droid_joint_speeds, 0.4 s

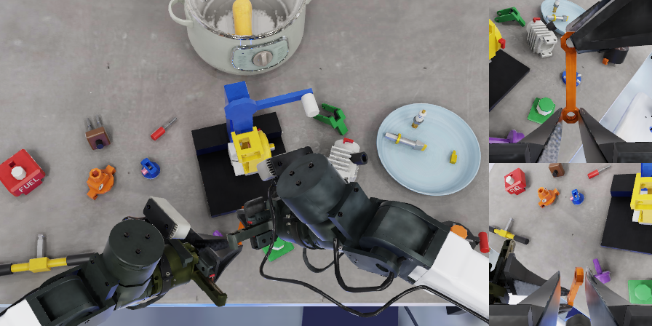R joints 55 75 73 -43 -1 35, 215 -4 239, 36 57 -74, 43 -80 -42, 20. L joints -53 57 37 -10 8 -19, 182 21 184, 38 -78 -50, -71 -59 38, 14. Camera 2 6 878, 41 -1 -91, -2 -100 0

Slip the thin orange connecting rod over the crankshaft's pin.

[0.01, 0.00, 0.00, -0.01, 0.04, 0.00, 1.00, 0.01, 0.00, 0.00, 0.00, 0.00, 0.00, 1.00]
